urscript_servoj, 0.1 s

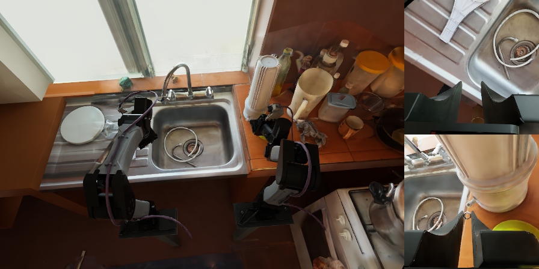R joints -16 89 23 50 -30 12, 382 -248 266, 94 24 -22, 16 -93 -33, 12. L joints -6 80 64 -53 -18 -37, 290 229 303, 37 27 -89, 57 -82 -1, 30. Camera -162 12 1085, 52 -2 -86, -8 -100 -2
servoj([-0.2873, 1.5493, 0.4066, 0.8809, -0.5238, 0.2146]) # right
rq_move(220) # right
servoj([-0.1092, 1.3988, 1.1226, -0.9280, -0.3098, -0.6544]) # left
rq_move(166) # left

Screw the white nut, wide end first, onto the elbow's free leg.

servoj([-0.2850, 1.5408, 0.4063, 0.8800, -0.5172, 0.2181]) # right
rq_move(255) # right
rq_move(163) # left
